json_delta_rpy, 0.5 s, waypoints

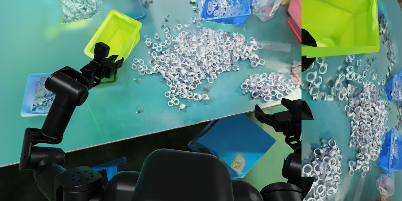R 362 -346 115, 77 19 -61, 26 -97 2, 94. L 560 287 123, 69 -28 -67, -48 -87 -13, 12. Camera 129 3 909, 28 15 -95, 5 -99 -14

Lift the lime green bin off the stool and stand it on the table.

{"left": {"position": {"x": 60.6, "y": 66.7, "z": -56.3}, "rotation": {"roll": 0.6, "pitch": 1.2, "yaw": 10.6}, "grip": 0.00}}
